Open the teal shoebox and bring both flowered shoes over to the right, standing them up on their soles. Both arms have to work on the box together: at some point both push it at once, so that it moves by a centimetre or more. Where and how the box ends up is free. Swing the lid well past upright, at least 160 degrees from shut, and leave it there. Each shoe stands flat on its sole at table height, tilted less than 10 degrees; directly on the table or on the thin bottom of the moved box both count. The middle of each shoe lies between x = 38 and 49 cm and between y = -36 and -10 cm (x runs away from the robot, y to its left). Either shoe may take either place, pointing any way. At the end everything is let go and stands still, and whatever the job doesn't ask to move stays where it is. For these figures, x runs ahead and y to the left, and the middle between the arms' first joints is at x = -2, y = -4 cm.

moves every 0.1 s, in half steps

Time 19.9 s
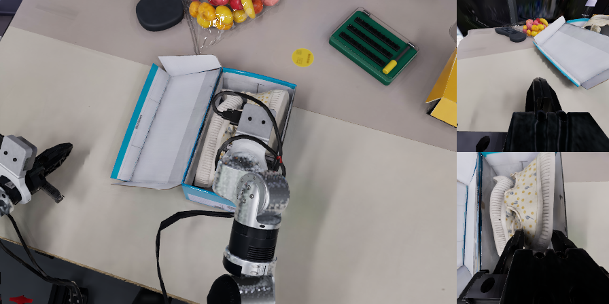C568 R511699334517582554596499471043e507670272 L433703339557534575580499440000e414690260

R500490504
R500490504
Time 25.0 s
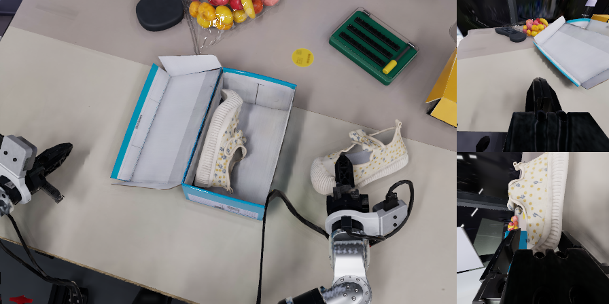C568 R550707331511537592521590462057e515696260 L433703339557534575580499440000e414690260

hold
hold
hold
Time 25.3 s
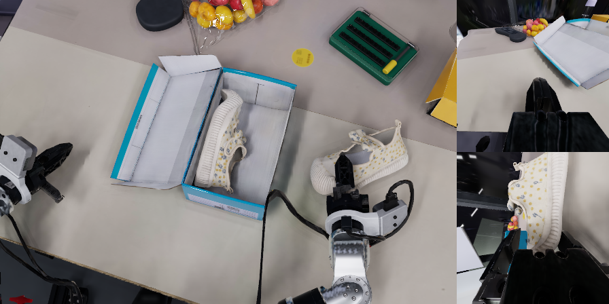C568 R550707331511537592521590462057e515696260 L433703339557534575580499440000e414690260

R511500480496502500500
R524500462492502497500
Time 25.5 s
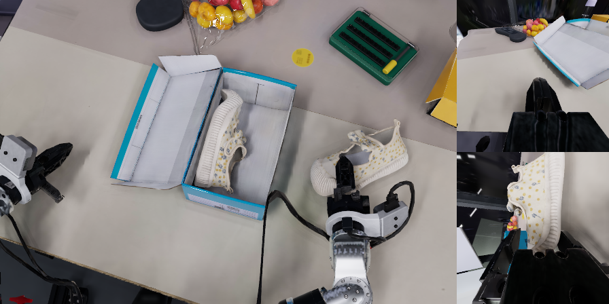C568 R551707329512538592521589460057e516696260 L433703339557534575580499440000e414690260

R531498449491500495500
R533500443491500495500
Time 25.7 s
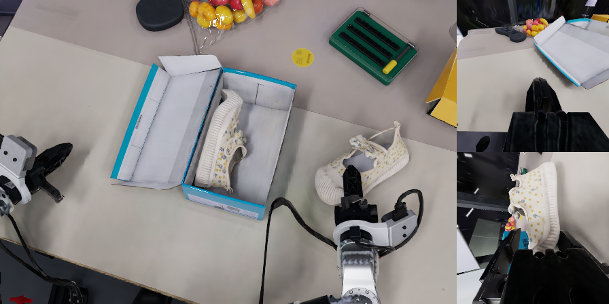C568 R553707326512540591522588458058e517696260 L433703339557534575580499440000e414690260

R525468460488500487500
R517434478485500480500
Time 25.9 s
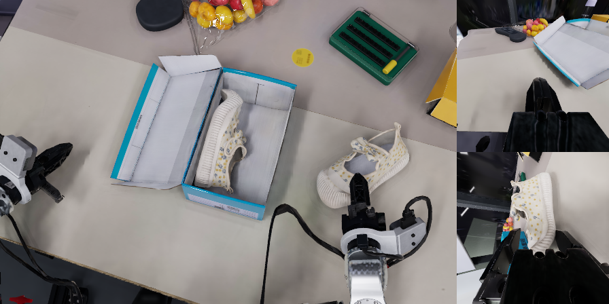C568 R556703322514543589526585455058e518694262 L433703339557534575580499440000e414690260

R506404498482502471500
R497402503476504467500
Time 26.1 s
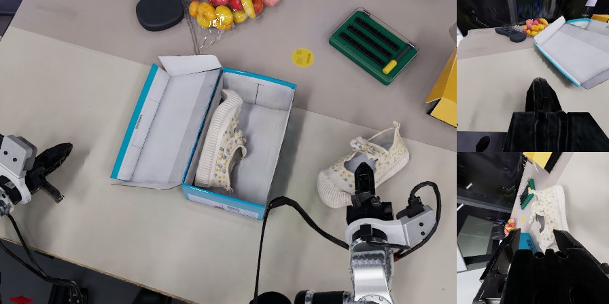C568 R556692323519544588534581452058e518688266 L433703339557534575580499440000e414690260

R481438506476492469500e508458525
R469470508478476472500e531492502
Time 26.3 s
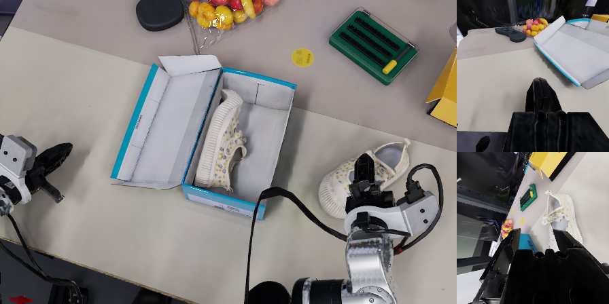C568 R556687323523548585540575447058e518684269 L433703339557534575580499440000e414690260

R449484518486460476494
R435482526491454478494
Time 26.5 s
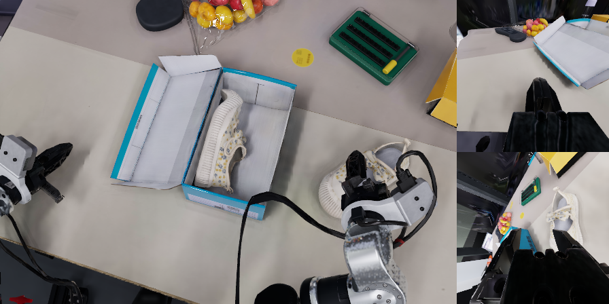C568 R552685324515550585554568450054e522685268 L433703339557534575580499440000e414690260

R431486526491454478493
R432492523489456479500
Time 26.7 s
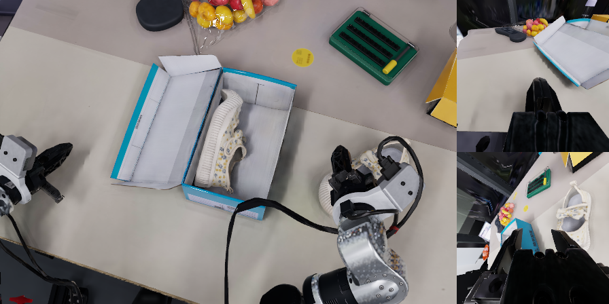C568 R546683326507551586565563457050e525684268 L433703339557534575580499440000e414690260

R429496522489458479495
R428500520489460479500
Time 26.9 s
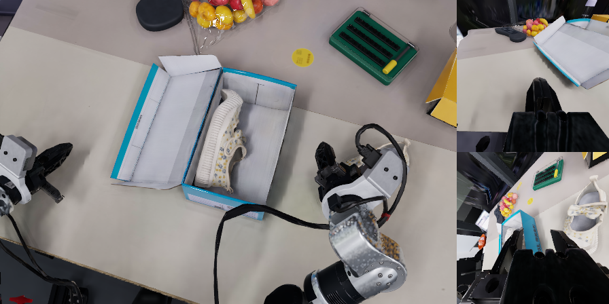C568 R540683328500554584574557464047e526684268 L433703339557534575580499440000e414690260

R407504521488468486500
R385510521485476495500
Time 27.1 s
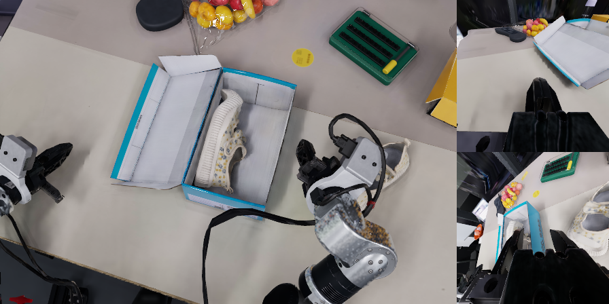C568 R531683330493556582579553470046e524683269 L433703339557534575580499440000e414690260

R374516519486484502500e450504503
R379520517483488500500e454504499
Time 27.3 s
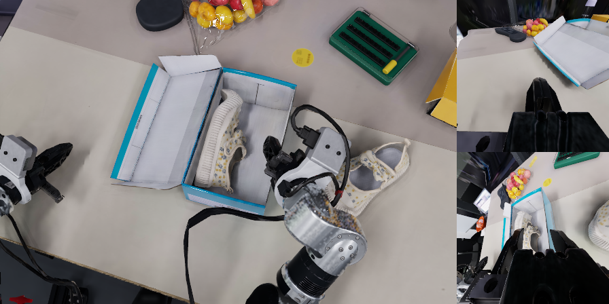C568 R519684332488560579581552473046e519683269 L433703339557534575580499440000e414690260

R393520513485492500500
R399518513487492499500
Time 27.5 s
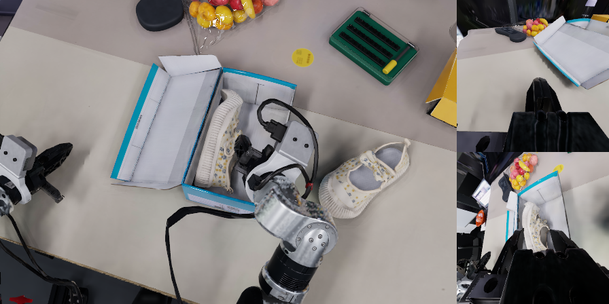C568 R508686333485563576582551474046e515683269 L433703339557534575580499440000e414690260

R433514510489496500500
R459510510491498499500
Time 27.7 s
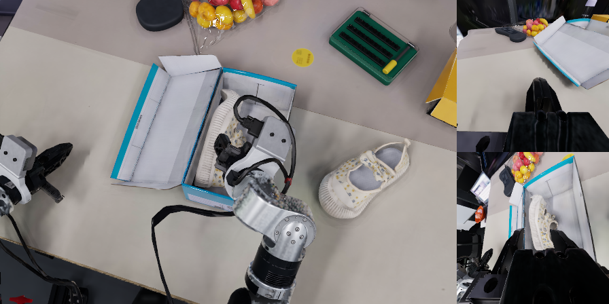C568 R502687334483565574583550475046e513682269 L433703339557534575580499440000e414690260

R483508507
R495506504
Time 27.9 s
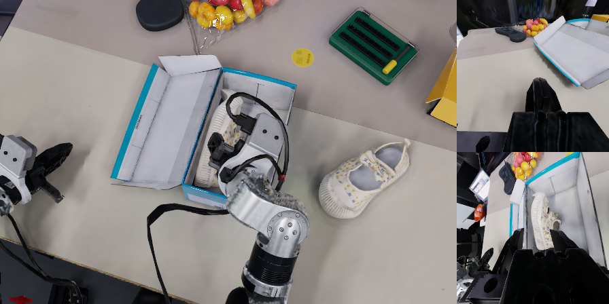C568 R500687334483566573583550475046e512682269 L433703339557534575580499440000e414690260

hold
R504502500
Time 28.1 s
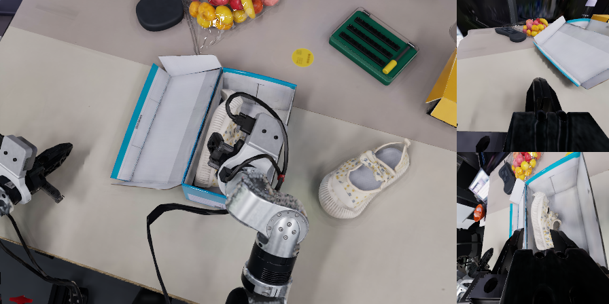C568 R500687334483566573583550475046e512682269 L433703339557534575580499440000e414690260

R504502500
R504502500
R507502501
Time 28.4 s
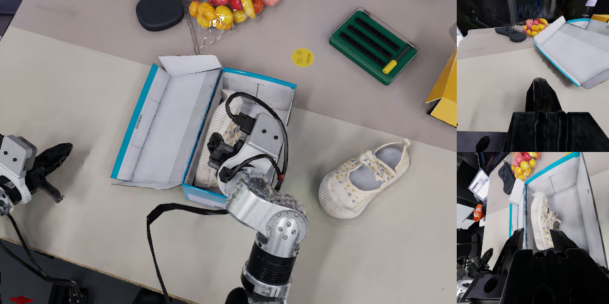C568 R500687334483566573583550474046e512682269 L433703339557534575580499440000e414690260

R504500500
hold
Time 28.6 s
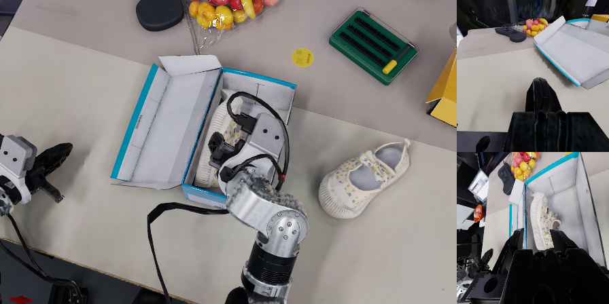C568 R500687334483566573583550474046e512682269 L433703339557534575580499440000e414690260

hold
hold
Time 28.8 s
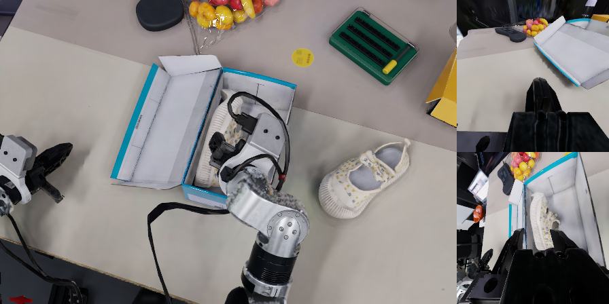C568 R501687334484566573583550473046e512682269 L433703339557534575580499440000e414690260

hold
R497530499494492507500
R496558500489484515500
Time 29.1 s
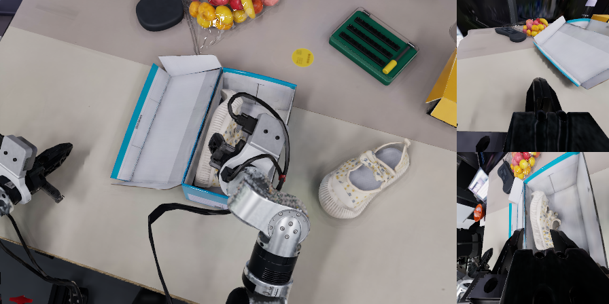C568 R500690334480567571582551475046e513682269 L433703339557534575580499440000e414690260

R493580499485478521500
R492584497485478521500
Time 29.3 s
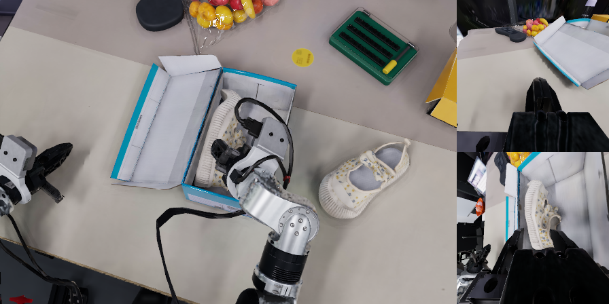C568 R500697334471569567580556477046e516684269 L433703339557534575580499440000e414690260

R486572502493484526500
R481558508503492533500
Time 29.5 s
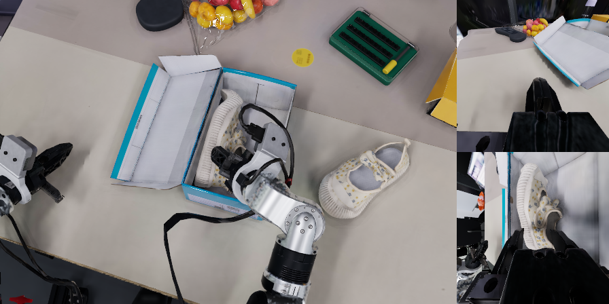C568 R499704334462567564576562480046e519686267 L433703339557534575580499440000e414690260

R484532509506498526500
R492514507504500516500
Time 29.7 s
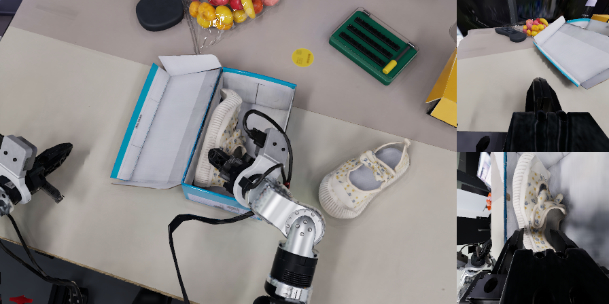C568 R497706335457563565571568482046e520688266 L433703339557534575580499440000e414690260

R500508504
R501506502
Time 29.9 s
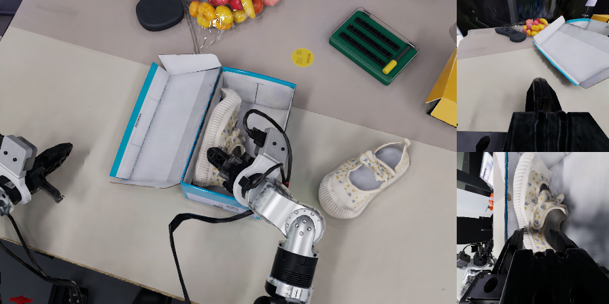C568 R497706335456561565570569482046e520688266 L433703339557534575580499440000e414690260

R504506498500500500460
R504506498499500498460
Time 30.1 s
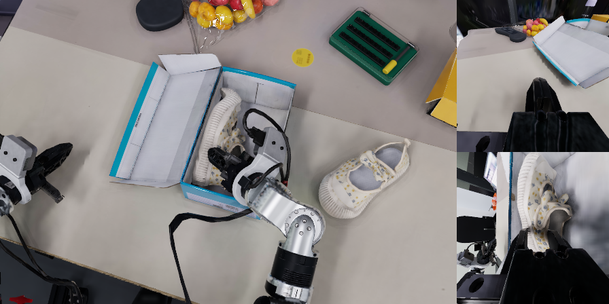C568 R496705335454560565569570484027e520688266 L433703339557534575580499440000e414690260

R509512496497502497469
R508508499497502499479
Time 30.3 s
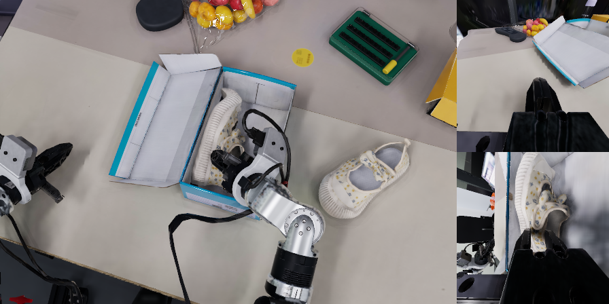C568 R496706335454561565570570484022e520688266 L433703339557534575580499440000e414690260

R508506499497502499479
R506506500497502499479
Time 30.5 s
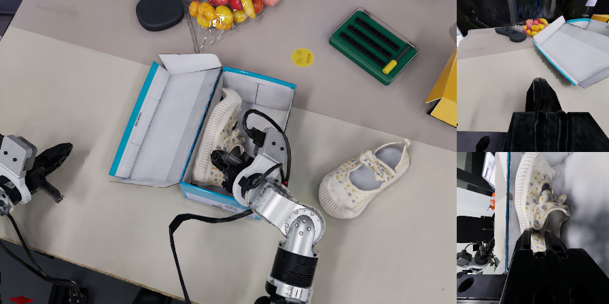C568 R496706335454560565569570484022e520688266 L433703339557534575580499440000e414690260

R508484499500504496490
R509460501503508492490
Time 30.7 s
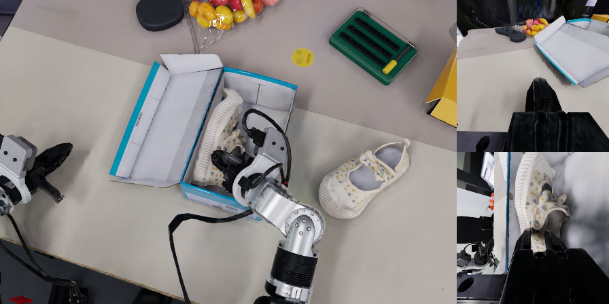C568 R497705335457562565571568482022e520688266 L433703339557534575580499440000e414690260

R509438501506508493490
R504424505510508498490
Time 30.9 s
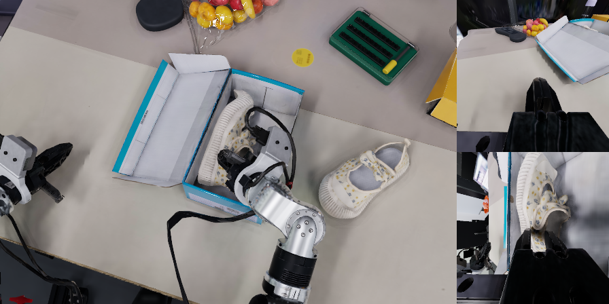C568 R500702335463565566573564477021e519687267 L433703339557534575580499440000e414690260

R492434507512502504490
R485456506510498504490
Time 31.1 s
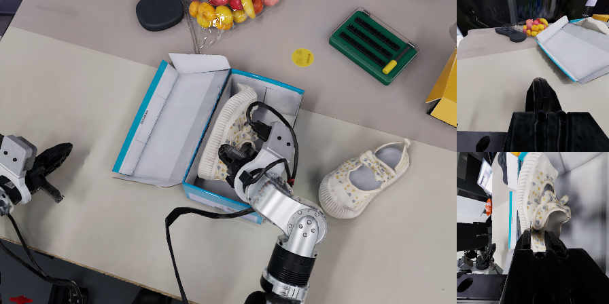C568 R500699335464564568573564477021e518686268 L433703339557534575580499440000e414690260

R486474503508496503490
R484476504509496505490
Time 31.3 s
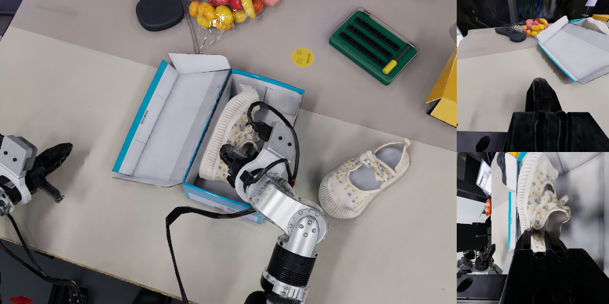C568 R501699335465565568573564477021e518686268 L433703339557534575580499440000e414690260

R484474504509496505490
R483474505509496505490
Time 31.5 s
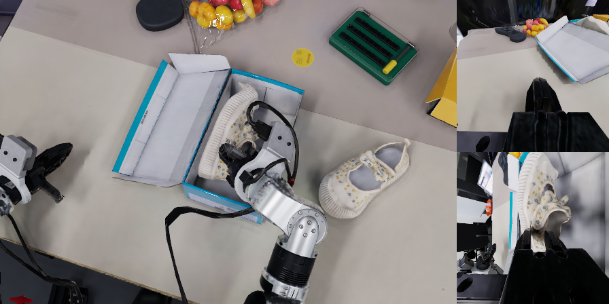C568 R500698335465564568573564478021e518686268 L433703339557534575580499440000e414690260

R486480503506496504490
R493488503503498503490
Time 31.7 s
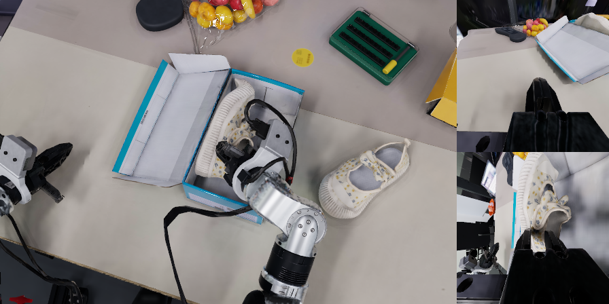C568 R499696335463562569573566480021e517685268 L433703339557534575580499440000e414690260

R496494502
hold
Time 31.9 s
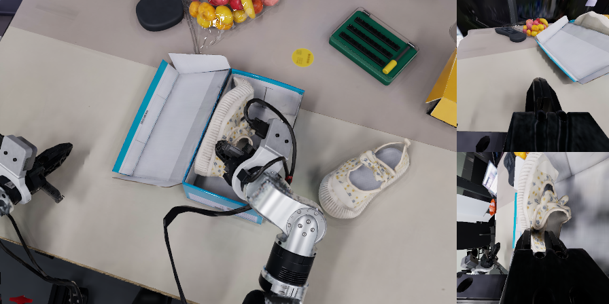C568 R499695336463562569573566480021e517685268 L433703339557534575580499440000e414690260

hold
hold
R505474507508506488490
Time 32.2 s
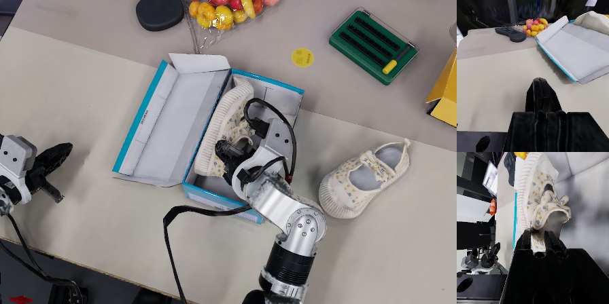C568 R499695336463561570573566481021e517685268 L433703339557534575580499440000e414690260

R508448514516514476490
R512428519521520468490
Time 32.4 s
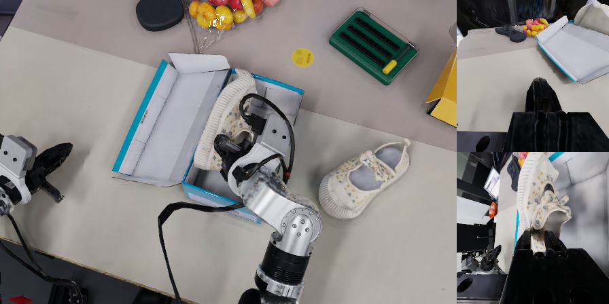C568 R499690337469560574576562482021e516683269 L433703339557534575580499440000e414690260

R519426520522522465490
R525430518522522463490
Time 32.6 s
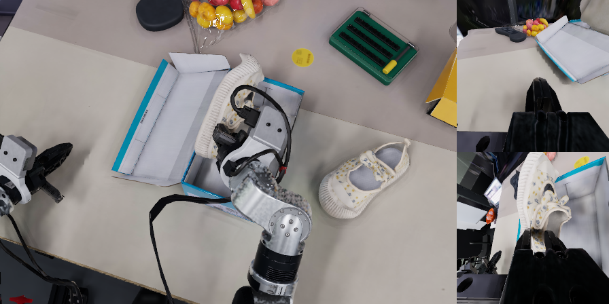C568 R499682339479556580581556482021e514681270 L433703339557534575580499440000e414690260

R528436517522524463490
R549446508517522461490
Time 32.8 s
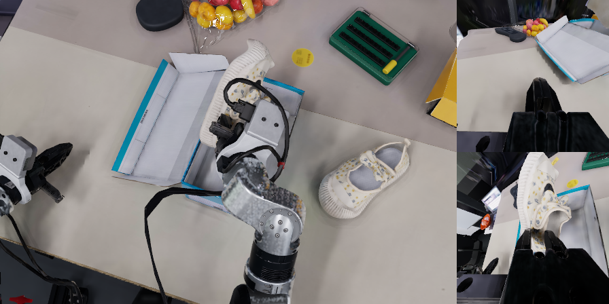C568 R502677340490553584585548480021e514679271 L433703339557534575580499440000e414690260

R568454503514518460490
R603470493508514456490
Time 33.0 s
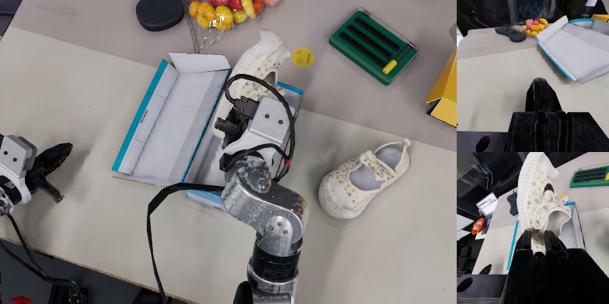C568 R508673340499550587589539478021e516677271 L433703339557534575580499440000e414690260

R619484484505512455490
R627490477503510454490
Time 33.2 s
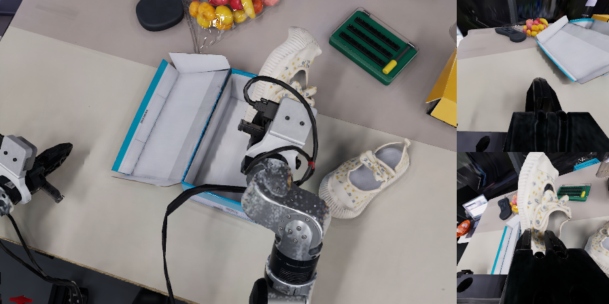C568 R516671340507548587592530476021e520677272 L433703339557534575580499440000e414690260

R622492476503508455490
R622492476502506456490
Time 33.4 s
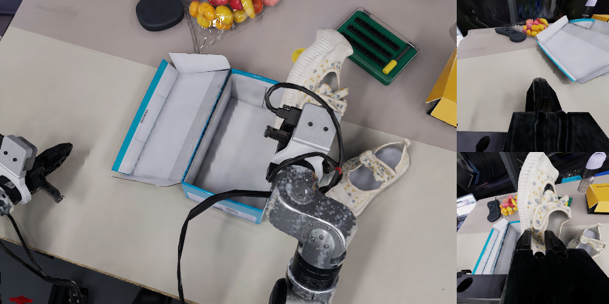C568 R530670337517544588595515474021e529677270 L433703339557534575580499440000e414690260

R624494476502508456490
R621498468495508457490e597488458
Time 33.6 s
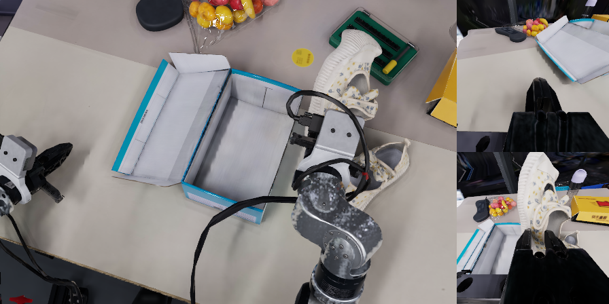C568 R538669336522542588596506473021e534676269 L433703339557534575580499440000e414690260

R619504463492508458490e598482449
R607510456483504464490
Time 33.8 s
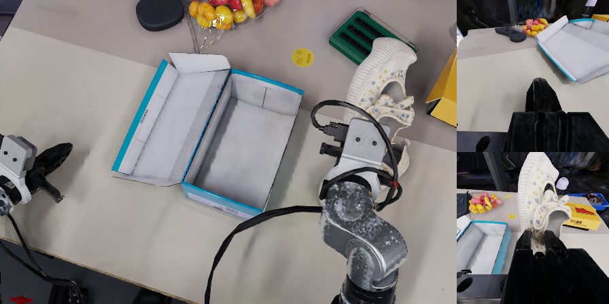C568 R552669331532541586595488470021e546674263 L433703339557534575580499440000e414690260

R602514452478502466490
R615512443475506465490
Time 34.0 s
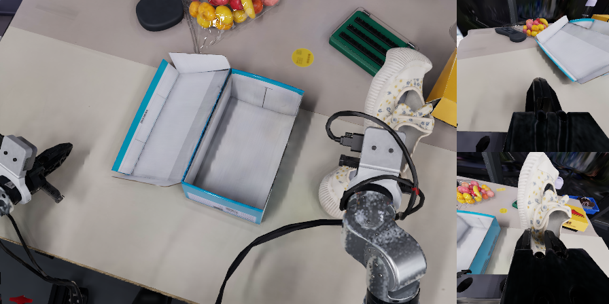C568 R560671327534543583594477473021e552671258 L433703339557534575580499440000e414690260

R622512440477510464490
R615518443477510464490
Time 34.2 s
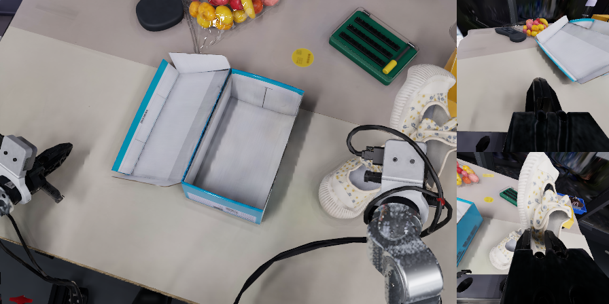C568 R570673322540547579590465475021e558668252 L433703339557534575580499440000e414690260

R607520446479510463490e543464426
R589530453476512469490e526474448
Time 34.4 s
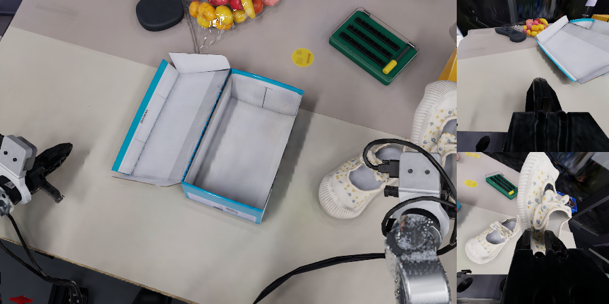C568 R576675318545548575587456477021e561666247 L433703339557534575580499440000e414690260

R571542458474516474490
R545558467469518482490
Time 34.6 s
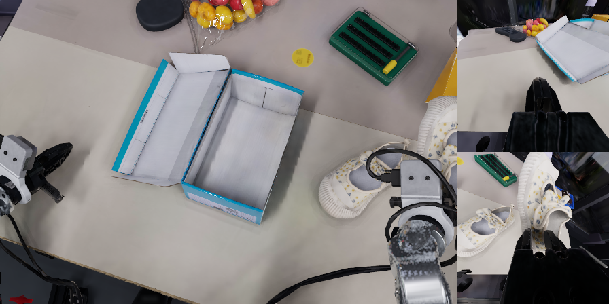C568 R581681314550553569582446481021e562664245 L433703339557534575580499440000e414690260

R549560461468526480490
R541570462466530481490
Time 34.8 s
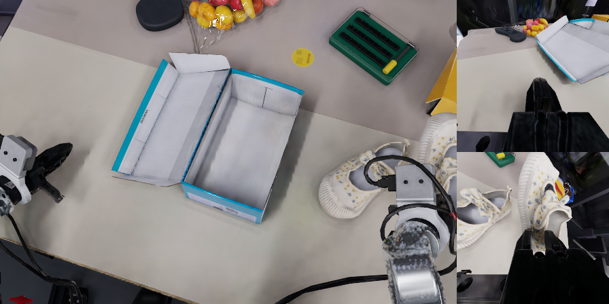C568 R583688312555558560579441484021e561666247 L433703339557534575580499440000e414690260

R533572463466530481490
R531574464466530481490e483522526
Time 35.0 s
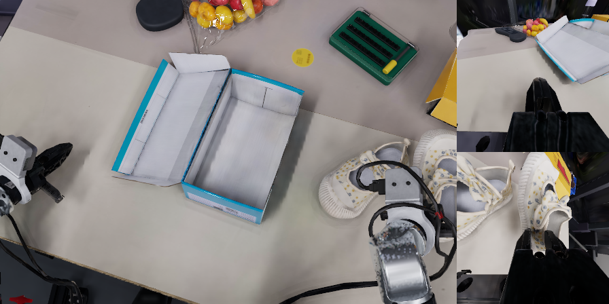C568 R583696309561562550576436487021e559669249 L433703339557534575580499440000e414690260

R537572459466530481490e482518525
R530560468480522487490
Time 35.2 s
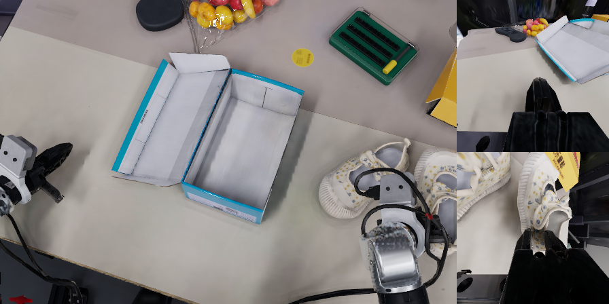C568 R584702307566564541573432489021e558670251 L433703339557534575580499440000e414690260

R522542480494514491490
R524522486503510492490
